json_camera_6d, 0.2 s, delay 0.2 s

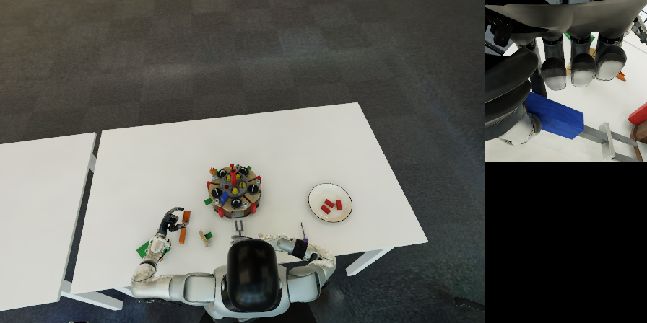R -3 337 1074, -1 26 96, 100 -8 3, 17, tips -11 -82 133, -12 -111 133, 2 -82 86, 16 -84 82, 28 -86 76. L -230 219 1093, 91 -30 28, -41 -73 55, 51, tips 13 65 138, 10 130 135, 17 82 84, 30 83 78, 44 87 71. Camera 1121, -2 -56 -83
{"right": {"position": [-0.003, 0.337, 1.074], "rotation": [-0.090, -0.961, 0.263, 0.996, -0.084, 0.031], "gripper": 0.017, "thumb": [-0.011, -0.082, 0.133], "index": [-0.012, -0.111, 0.133], "middle": [0.002, -0.082, 0.086], "ring": [0.016, -0.084, 0.082], "little": [0.028, -0.086, 0.076]}, "left": {"position": [-0.230, 0.219, 1.093], "rotation": [-0.039, 0.616, 0.787, -0.411, -0.728, 0.549], "gripper": 0.051, "thumb": [0.013, 0.065, 0.138], "index": [0.010, 0.130, 0.135], "middle": [0.017, 0.082, 0.084], "ring": [0.030, 0.083, 0.078], "little": [0.044, 0.087, 0.071]}}

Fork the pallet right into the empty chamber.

{"right": {"position": [0.008, 0.334, 1.072], "rotation": [-0.042, -0.963, 0.267, 0.999, -0.042, 0.005], "gripper": 0.000, "thumb": [-0.011, -0.081, 0.134], "index": [-0.012, -0.111, 0.133], "middle": [0.002, -0.082, 0.086], "ring": [0.016, -0.084, 0.082], "little": [0.028, -0.086, 0.076]}, "left": {"position": [-0.230, 0.218, 1.092], "rotation": [-0.039, 0.616, 0.787, -0.411, -0.728, 0.550], "gripper": 0.054, "thumb": [0.013, 0.065, 0.138], "index": [0.010, 0.129, 0.135], "middle": [0.017, 0.082, 0.084], "ring": [0.030, 0.083, 0.078], "little": [0.044, 0.087, 0.071]}}
